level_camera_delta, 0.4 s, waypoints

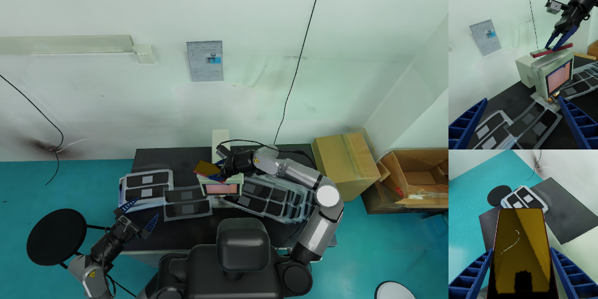R -75 970 515, -78 61 14, 37 26 89, 83. L -341 915 316, 52 20 83, 81 18 -55, 102. Camera 1365, -2 84 55, 100 3 0

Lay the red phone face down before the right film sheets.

R566482455449503529483 L602456515530540521500
